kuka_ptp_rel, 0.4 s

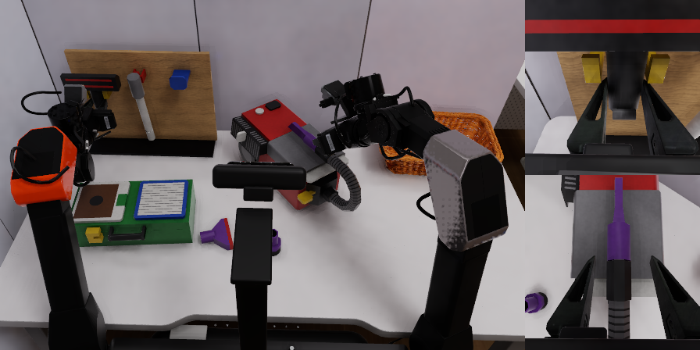R joints 25 102 -92 33 8 -10, 380 -137 198, 63 44 -64, 58 -81 1, 49. L joints 15 119 -60 -60 -15 -2, 544 414 164, 100 -2 -1, -2 -100 0, 28. Camera -385 -19 859, 70 2 -71, 3 -100 0

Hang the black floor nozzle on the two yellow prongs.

R: GRIP(50.6)
L: PTP_REL {A1 -0.65, A2 4.30, A3 -4.12, A4 0.24, A5 0.77, A6 -0.02}
L: GRIP(13.9)
